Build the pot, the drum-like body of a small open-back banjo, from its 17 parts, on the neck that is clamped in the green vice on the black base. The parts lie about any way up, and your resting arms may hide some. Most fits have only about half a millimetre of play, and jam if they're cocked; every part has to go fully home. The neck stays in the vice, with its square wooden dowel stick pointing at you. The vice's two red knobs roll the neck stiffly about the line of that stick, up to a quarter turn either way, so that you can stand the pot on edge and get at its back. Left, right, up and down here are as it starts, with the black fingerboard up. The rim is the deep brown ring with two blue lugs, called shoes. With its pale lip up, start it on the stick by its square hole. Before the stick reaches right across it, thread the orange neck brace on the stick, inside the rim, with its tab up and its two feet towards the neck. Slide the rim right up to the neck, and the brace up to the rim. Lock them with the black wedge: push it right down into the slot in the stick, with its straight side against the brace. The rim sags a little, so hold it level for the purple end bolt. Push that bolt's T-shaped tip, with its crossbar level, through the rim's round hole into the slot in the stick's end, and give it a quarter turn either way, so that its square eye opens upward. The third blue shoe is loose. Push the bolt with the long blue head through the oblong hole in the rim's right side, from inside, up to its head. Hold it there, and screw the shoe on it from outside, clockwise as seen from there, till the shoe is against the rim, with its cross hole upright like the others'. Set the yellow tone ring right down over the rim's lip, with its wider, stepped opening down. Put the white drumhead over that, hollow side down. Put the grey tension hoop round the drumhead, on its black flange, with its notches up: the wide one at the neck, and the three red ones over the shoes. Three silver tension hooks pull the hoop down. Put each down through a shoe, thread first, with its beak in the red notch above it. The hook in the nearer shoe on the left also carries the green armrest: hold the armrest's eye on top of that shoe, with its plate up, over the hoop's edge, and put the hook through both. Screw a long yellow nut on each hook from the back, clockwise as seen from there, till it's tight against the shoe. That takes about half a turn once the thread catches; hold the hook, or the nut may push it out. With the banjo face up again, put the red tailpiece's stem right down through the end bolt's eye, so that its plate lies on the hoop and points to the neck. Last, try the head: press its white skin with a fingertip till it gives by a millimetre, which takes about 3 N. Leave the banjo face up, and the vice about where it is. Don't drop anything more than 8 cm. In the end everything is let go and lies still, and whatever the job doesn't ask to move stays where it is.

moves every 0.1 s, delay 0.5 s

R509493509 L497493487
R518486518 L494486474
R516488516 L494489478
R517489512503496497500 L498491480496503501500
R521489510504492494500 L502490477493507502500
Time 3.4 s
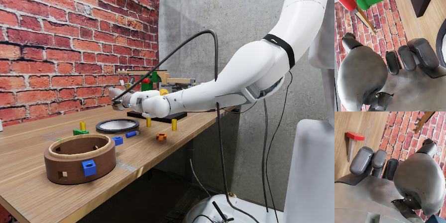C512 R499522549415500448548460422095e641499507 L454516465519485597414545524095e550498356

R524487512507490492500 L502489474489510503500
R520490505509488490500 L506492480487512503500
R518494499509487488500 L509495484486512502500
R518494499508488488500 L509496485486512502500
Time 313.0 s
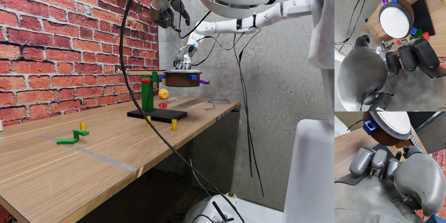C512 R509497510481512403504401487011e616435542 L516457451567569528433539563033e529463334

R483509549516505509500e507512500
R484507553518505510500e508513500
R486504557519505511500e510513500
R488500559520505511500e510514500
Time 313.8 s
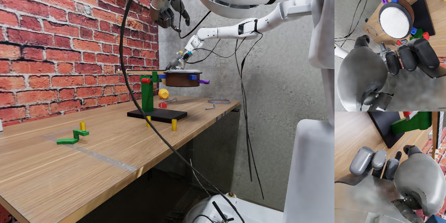C512 R496506544464545418522419446011e619442542 L516457451567569528433539563033e529463334

R502480554525502511500e514514498
R506477551526502510500e515514498
R509474545527501509500e515513498
R511472538527499508500e516513498
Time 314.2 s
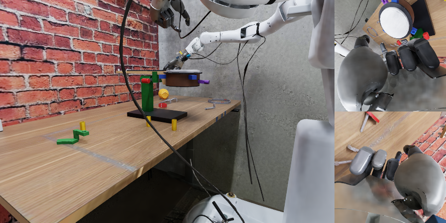C512 R491502572450564442529449419011e624448542 L516457451567569528433539563033e529463334

R514472531527498507500e516512497
R516473524527497506500e517512497
R517476516527495505500e517511497
R517480508527494503500e517510497
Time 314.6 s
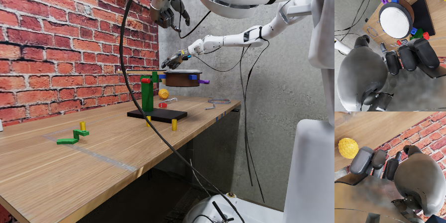C512 R492493591440572466532483407011e629452541 L516457451567569528433539563033e529463334

R519486503527493501500e518509497
R519491496526492500500e518508496
R520498491525491498500e518507496
R521506486524490496500e518506496
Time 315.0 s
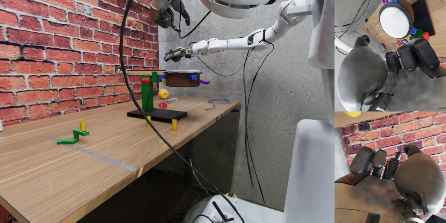C512 R496481602434574493536524410011e635457540 L516457451567569528433539563033e529463334

R522513483523489494500e518505496
R524520481522488492500e518505496
R526527481520488491500e517504496
R528533482519488489500e517503496
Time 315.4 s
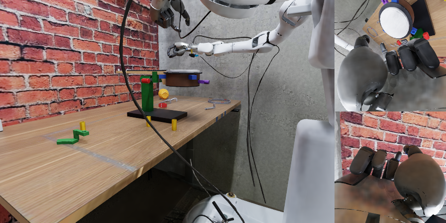C512 R503475602432572515545557431011e642460539 L516457451567569528433539563033e529463334

R531539483517488487500e516502496
R534541484515488487500e516501496
R537544487513489486500e516500496
R540546489512490484500e515499496
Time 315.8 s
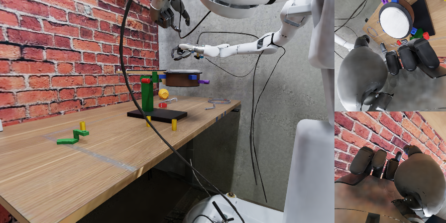C512 R511480594435571528561570463011e648462538 L516457451567569528433539563033e529463334

R543546492511490484500e514499496
R545543494509491484500e513498497
R546542497507492484500e512498497
R547539499507493484500e511498497
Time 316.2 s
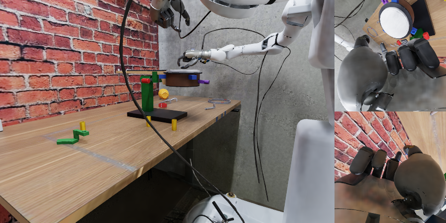C512 R523496587443574536577563492011e654462536 L516457451567569528433539563033e529463334

R547536500506494485500e511498497
R546532501505495486500e510498497
R545528501503495486500e508498498
R542524502503496487500e507497498
